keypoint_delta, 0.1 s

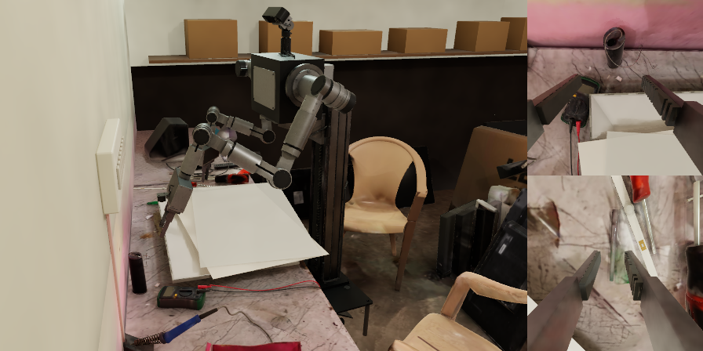R -280 772 2071, -16 98 8, 39 -1 92, 25. L -306 632 1265, -41 90 -10, -24 0 97, 62. Base. Camera 843, 0 34 94, 100 0 0

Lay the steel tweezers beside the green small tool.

R507500504502500506500500497 L500500500499499504501499496 B500500500
